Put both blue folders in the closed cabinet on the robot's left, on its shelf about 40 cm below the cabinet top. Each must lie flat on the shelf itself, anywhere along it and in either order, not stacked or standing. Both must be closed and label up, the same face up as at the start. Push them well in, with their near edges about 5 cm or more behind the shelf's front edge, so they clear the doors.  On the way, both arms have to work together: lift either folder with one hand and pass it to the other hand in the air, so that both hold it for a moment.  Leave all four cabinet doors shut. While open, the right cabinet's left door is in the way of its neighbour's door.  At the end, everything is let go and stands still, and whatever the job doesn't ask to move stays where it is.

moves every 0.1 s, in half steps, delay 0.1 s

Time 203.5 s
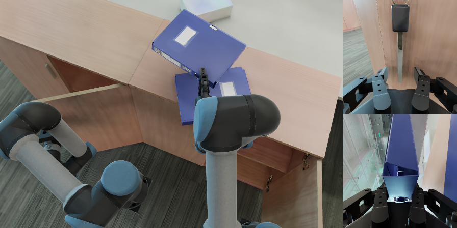C566 R530760407496500600500600500034 L353857388478539589597501524051

L419462452447510553534
L393456461434516566525
L375438487428524572510
L364422506425530577500
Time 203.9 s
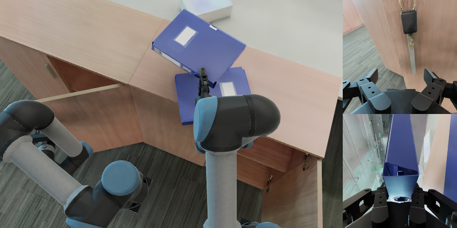C566 R530760407496500600500600500034 L343853382472553580595526516085

L364396542429540574500
L368376570432548571500
L383360603437556561500
L398350625442560552500
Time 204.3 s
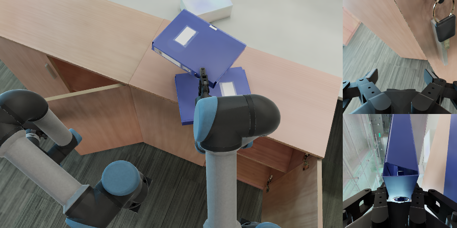C566 R530760407496500600500600500034 L327843386467566567584554489085

L417350650443564543500
L431354666443566537500
L461370666441564525500
L488386663440560517500
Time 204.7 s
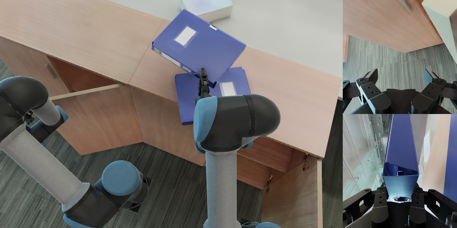C566 R530760407496500600500600500034 L318827403472577558567559454085

L534406645437558503500
L571422630432554494500
L616436599426552484500
L647444575419552475500
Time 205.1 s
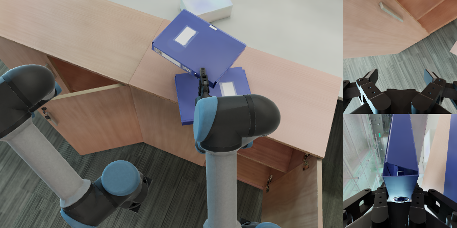C566 R530760407496500600500600500034 L323819419484590540553542426085

L675446544413550471500
L690446522410550468500
L697438498406550469500
L700430483405550470500
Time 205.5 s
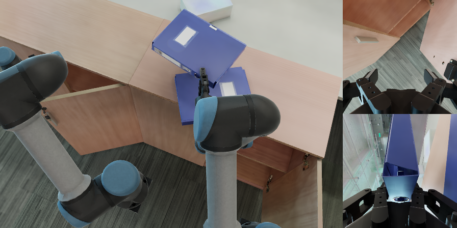C566 R530760407496500600500600500034 L344816424502600505538504408085

L672430477417544476500
L644432475429538480500
L596444483452526489500
L557458493470516494500
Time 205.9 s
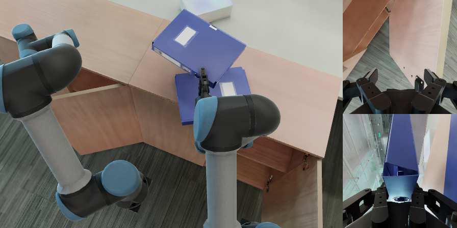C566 R530760407496500600500600500034 L365810420511595470521468407085

L530468500487510498500
L513476506496506499500
L503482509
L500484511
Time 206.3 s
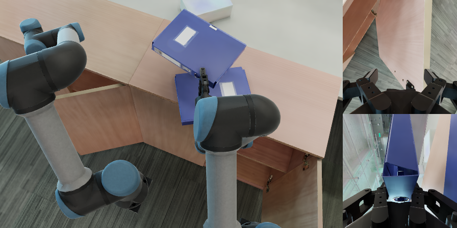C566 R530760407496500600500600500034 L368808419511592463517461409085

L498486511
L499488509
L498492505
L499496503
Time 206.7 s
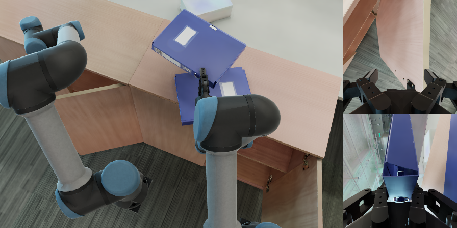C566 R530760407496500600500600500034 L368806420510593464516462409085

hold
hold
L499504498
L499504498
L499504498
L501504497
L501504497
L501504497
L501504497
L501504497
L501504497
L501504497
L501504497
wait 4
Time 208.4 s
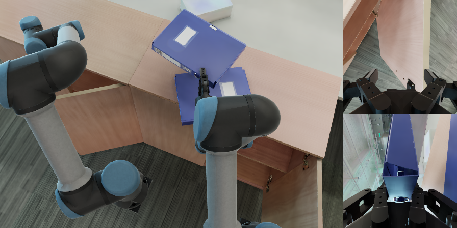C566 R530760407496500600500600500034 L368806420510593464516462409085

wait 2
L498520501
L498542501
L497574499
L499600498
L501588485500494500500
L504568469500488500500
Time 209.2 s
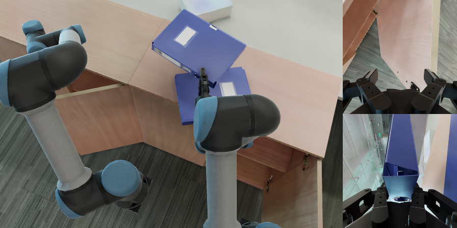C566 R530760407496500600500600500034 L368815420510593464516463409085

L507542453500482500500
L511522441500478500500
L519510417500470500500
L526500400500462500500
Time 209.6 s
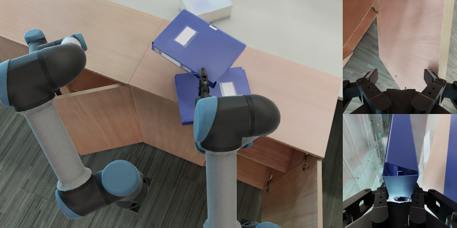C566 R530760407496500600500600500034 L369821414513593464523462410085

L545496368501448502500
L559494343499438503500
L586494323499426503500
L607494312498420505500
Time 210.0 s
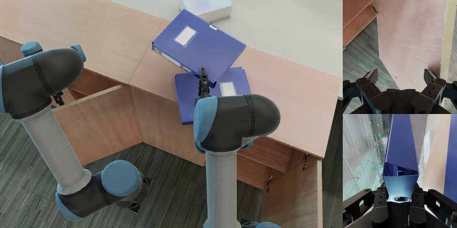C566 R530760407496500600500600500034 L374821398520593468543462418085

L633494313498414505500
L652494317496410506500
L670494332495408504500
L683494346495408504500
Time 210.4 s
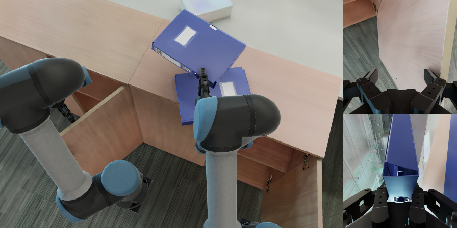C566 R530760407496500600500600500034 L390821375528593475570463439085

L672494376494418502500
L660492401496428501500
L602492441498454501500
L550492474500478500500
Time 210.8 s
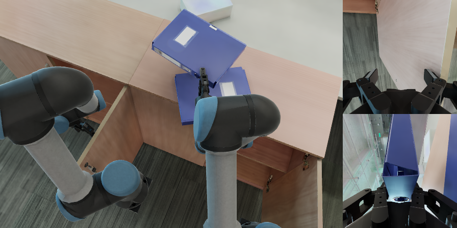C566 R530760407496500600500600500034 L410821361534593483586462466085

L500456500500500500500
L468420518502514499500
L464394523496514506500
L466380525489510512500
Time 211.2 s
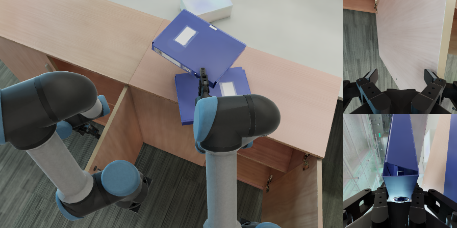C566 R530760407496500600500600500034 L411816360534592483586462467085

L489394517477492531500
L511414507466478548500
L526432501460466567500
L535446496457458583500
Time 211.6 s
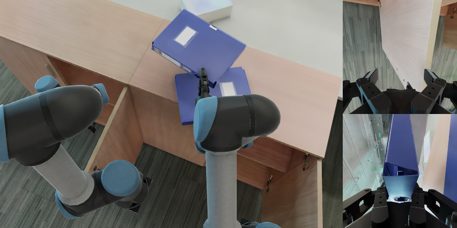C566 R530760407496500600500600500034 L410804361523594474592470475085

L533452492462460596500
L529452492467462605500
L517448494476472612500
L509442497482482617500
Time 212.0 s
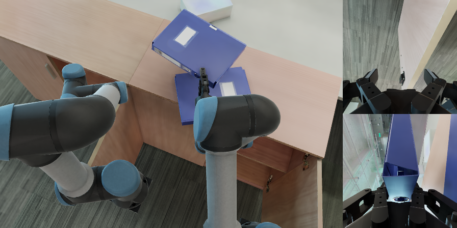C566 R530760407496500600500600500034 L414799360492590458600506493085

L499432503491494620500
L491426510496506620500
L485416524504520619500
L483408536508530618500
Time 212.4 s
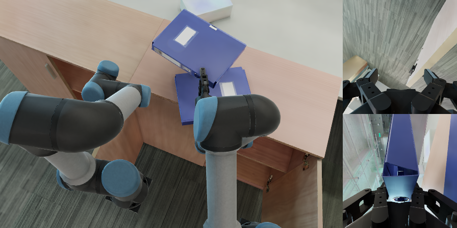C566 R530760407496500600500600500034 L414792359451573452585553494085

L483402555517542613500
L487396570521552609500
L495396593529566600500
L503396609532574591500
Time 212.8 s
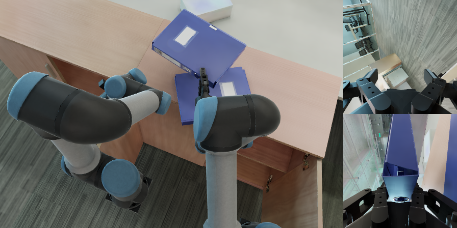C566 R530760407496500600500600500034 L411780365416543467549586487085

L518404629536586578500
L533412643537594568500
L555426657535604551500
L573440665531610540500
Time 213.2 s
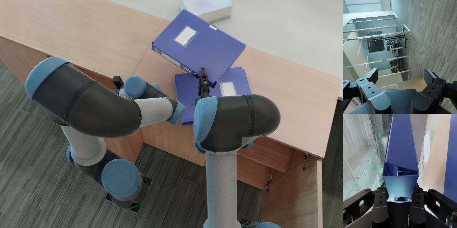C566 R530760407496500600500600500034 L413769380401514504513599489085

L595458668526616525500
L615470669520620514500
L638482661512622504500
L656488653508622499500
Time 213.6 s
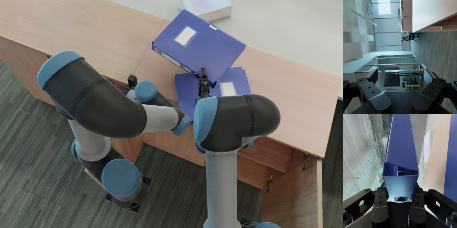C566 R530760407496500600500600500034 L423764401414500551499600497085

L677492635503622497500
L691494619501622496500
L707494594499622496500
L719494573499624496500
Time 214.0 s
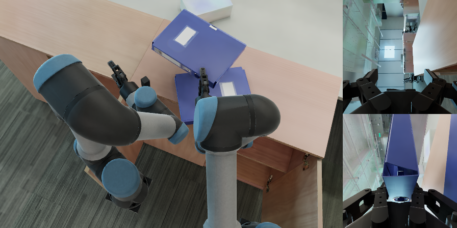C566 R530760407496500600500600500034 L444763417449501586499600499085

L730492544499624498500
L736492521499624498500
L740488490501624497500
L740486466501622497500
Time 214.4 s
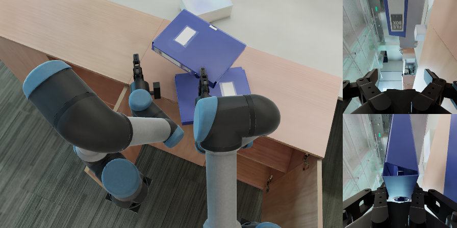C566 R530760407496500600500600500034 L471763423499502600499600498085

L731482446501618497500
L720482433501612497500
L682482461502586499500
L647484495504562499500
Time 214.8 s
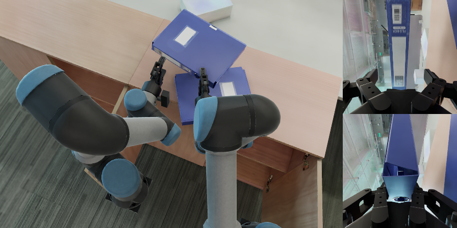C566 R530760407496500600500600500034 L498762418545501589500600499085

L607488520502536499500
L577492537502520499500
L549494531502510499500
L530494524
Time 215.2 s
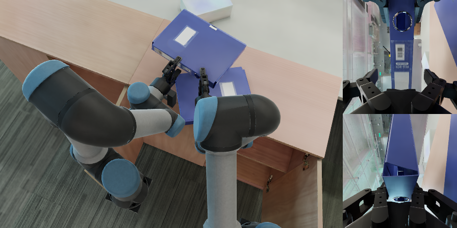C566 R530760407496500600500600500034 L510761420558501582500600499085

L517494513
L509494507
L506494504
L506494504
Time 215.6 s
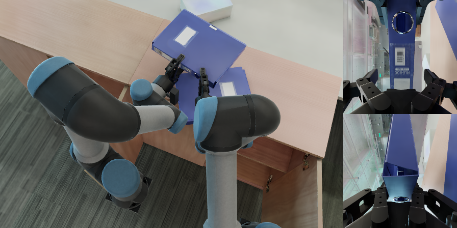C566 R530760407496500600500600500034 L512761421559501581500600499085

L503494503
L503496503
hold
hold
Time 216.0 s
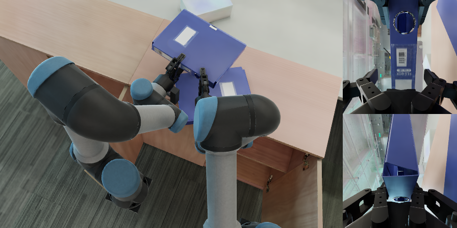C566 R530760407496500600500600500034 L512760422559500581500600500085

hold
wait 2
L499506498500500500460
L501510497499500498460
L501508497499500498460
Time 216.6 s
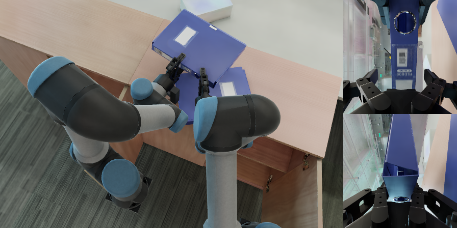C566 R530760407496500600500600500034 L513760422559500581500600500085

L501508497
L499506498500500500460
L499504498500500500460
L499504496500500500460
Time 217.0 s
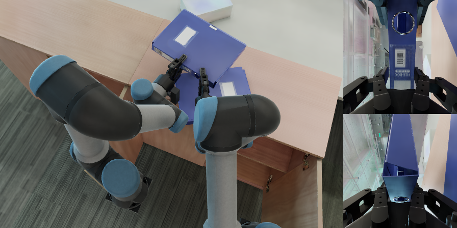C566 R530760407496500600500600500034 L513761422559500581500600500045

L499502496500500500460
L499502496500500500460
R500500500500500500467 L499502498500500500468
R500500500500500500468 L499502498500500500468
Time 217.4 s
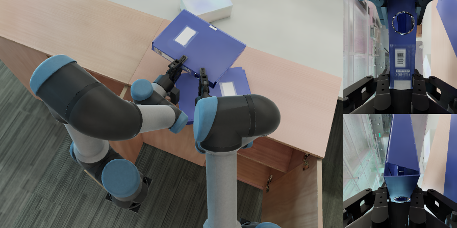C566 R530760407496500600500600500032 L513761422559499581501600500032

R500500500500500500468 L499502498500500500468
R500500500500500500540
R500500500500500500540
R500500500500500500540
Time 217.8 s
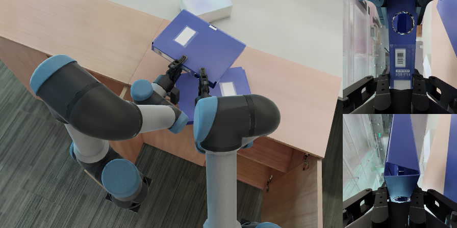C566 R530760407496500600500600500032 L512761422559499581501600501032

R500500500500500500540
R500500487500500500540 L502500499498500501465
R500502477500500500528 L502500499498500501466
R503502442500500500513 L473508503498496501466
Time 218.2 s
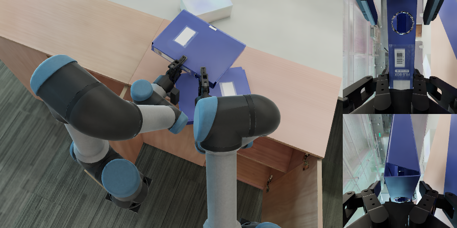C566 R530760407496500600500600500073 L512762421559500581500600500034

R506502409500500500512 L443514507498494501490
R543520440472494493500 L390526511497486499490
R580538480447488487500 L344540515497480499490
R614550517426482484500 L310550514497472499490
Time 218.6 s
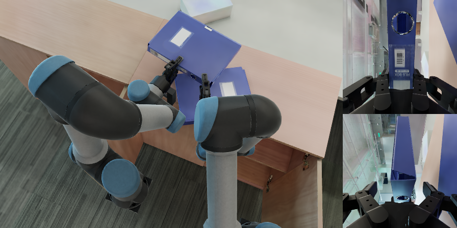C566 R532762400495505600502600495084 L504764422556501583500600499034

R636558537417476482500 L288554511497468499490
R646554535417472487500 L277554506497464499490
R650550528422470489500 L271554500497462497490
R637560515428470494500 L268552493497460497490
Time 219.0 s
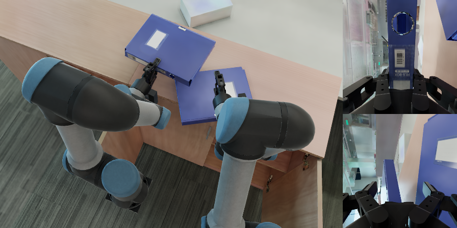C566 R549769405487539591512592462084 L479771424544502590501600497034

R625570507435470497500 L266550487497460497490
R587582507451478500500 L266546479499458496490
R556588514466484501500 L265544472501456496490
R527578516481490500500 L266540462502454493490
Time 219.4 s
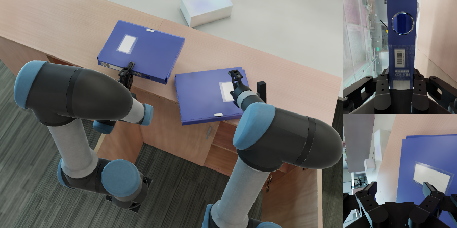C566 R562778406479561576518579442084 L451777422528503596502600496034

R510570518490494501500 L266536455504454492490
R502552512 L268532444506452492490
R501538508 L270530437507450491490
R499524504 L272526430509450490490
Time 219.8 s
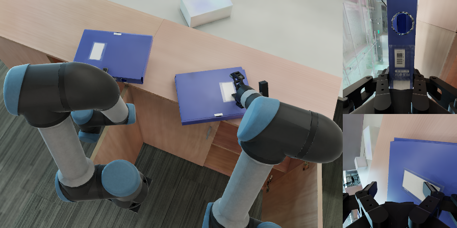C566 R564785408477564573519577439084 L423781417509501600506600498034

R501514502 L273524423511448490490
R501508502 L276526413511448490490
R501506502 L280528406511446490490
R500504500 L286534397511446490490
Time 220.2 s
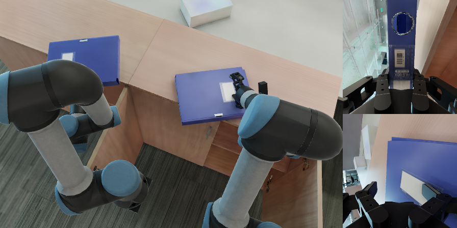C566 R564787408477564573519577439084 L396785407487497599510599504034

L289540390509446490490
L297552383507446491490
L304564376506446492490
L325586382499450492490
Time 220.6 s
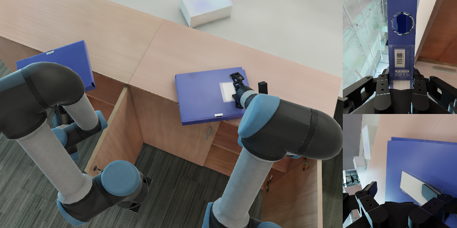C566 R564787408477564573519577439084 L372790394465496594513599510034

L346602387495456491490
L386630411484472491490
L422652430478486491490
L475676464471508489490
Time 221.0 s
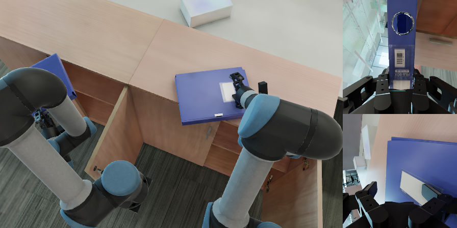C566 R564787408477564573519577439084 L355804382450501587515598508034

L516694492466526487490
L560698519466544487490
L591698540467556484490
L611692556472566487490
